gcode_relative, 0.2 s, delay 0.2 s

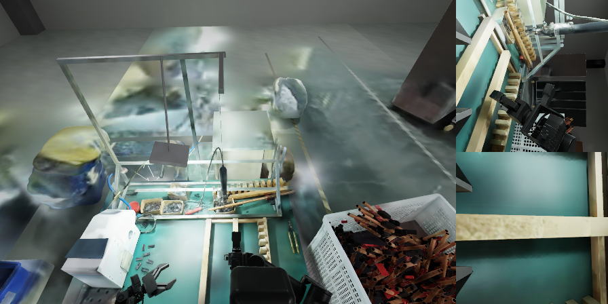R 391 53 61, 42 0 -91, 2 -100 1, 79. L 267 352 182, 60 -79 -15, -80 -60 0, 70. Camera -46 64 1303, 70 4 -71, 4 -100 -1

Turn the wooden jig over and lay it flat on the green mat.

T1 G91 G1 X-10.1 Y-6.5 Z25.0 A0.2 B0.1 C-0.1 S79.7
T2 G91 G1 X0.0 Y0.0 Z0.0 A0.0 B0.0 C0.0 S70.0
